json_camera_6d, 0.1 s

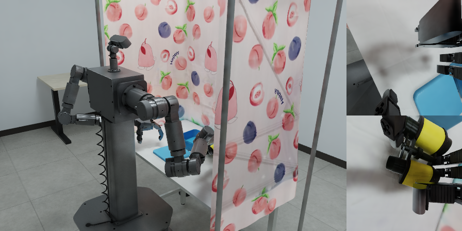R 272 210 1826, -6 90 43, -93 10 -34, 88, tips -58 -45 147, -86 -145 147, -64 -167 144, -6 -90 63. L -166 149 1971, -6 99 12, 74 -3 67, 123, tips -62 50 146, -91 186 128, -71 215 121, -11 105 32. Camera 874, 0 -94 -34
{"right": {"position": [0.272, 0.210, 1.826], "rotation": [0.353, 0.419, -0.836, -0.934, 0.104, -0.342], "gripper": 0.088, "thumb": [-0.058, -0.045, 0.147], "index": [-0.086, -0.145, 0.147], "middle": [-0.064, -0.167, 0.144], "ring": [-0.006, -0.090, 0.063]}, "left": {"position": [-0.166, 0.149, 1.971], "rotation": [-0.665, -0.131, 0.736, 0.745, -0.034, 0.667], "gripper": 0.123, "thumb": [-0.062, 0.050, 0.146], "index": [-0.091, 0.186, 0.128], "middle": [-0.071, 0.215, 0.121], "ring": [-0.011, 0.105, 0.032]}}

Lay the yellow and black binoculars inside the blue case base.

{"right": {"position": [0.272, 0.175, 1.813], "rotation": [0.357, 0.424, -0.832, -0.932, 0.108, -0.345], "gripper": 0.060, "thumb": [-0.059, -0.045, 0.148], "index": [-0.086, -0.145, 0.147], "middle": [-0.064, -0.168, 0.144], "ring": [-0.006, -0.090, 0.064]}, "left": {"position": [-0.166, 0.152, 1.969], "rotation": [-0.663, -0.131, 0.737, 0.746, -0.028, 0.665], "gripper": 0.124, "thumb": [-0.061, 0.050, 0.146], "index": [-0.091, 0.186, 0.128], "middle": [-0.072, 0.216, 0.121], "ring": [-0.011, 0.105, 0.032]}}
